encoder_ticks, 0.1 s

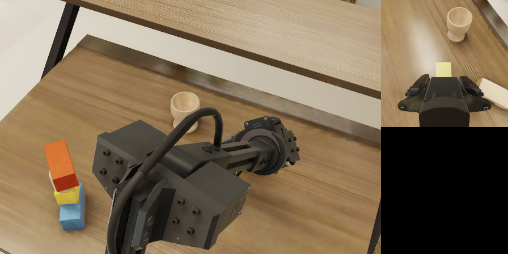R joints -11 23 18 49 52 -112, 362 19 37, 23 54 -81, 93 -38 1, 51. Camera -26 -114 604, 58 28 -76, 44 -90 0
1922,2314,2251,2604,2643,777,51

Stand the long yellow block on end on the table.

1923,2334,2258,2618,2626,755,51
